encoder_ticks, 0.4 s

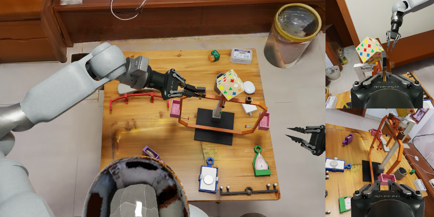R joints 50 -20 -99 95 30 23 -59, 364 -436 263, 50 63 -60, 86 -29 41, 19. L joints 2 -53 39 -96 -43 21 48, 440 -141 380, -6 -89 -46, -97 16 -19, 7. Camera -64 -32 1318, 44 0 -90, 0 -100 0
2615,1815,927,3131,2392,2304,1373,19,2067,1450,2486,954,1555,2292,2596,7

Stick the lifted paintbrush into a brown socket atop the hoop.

2565,1789,1043,3120,2466,2205,1264,20,2024,1394,2493,1043,1526,2346,2645,0
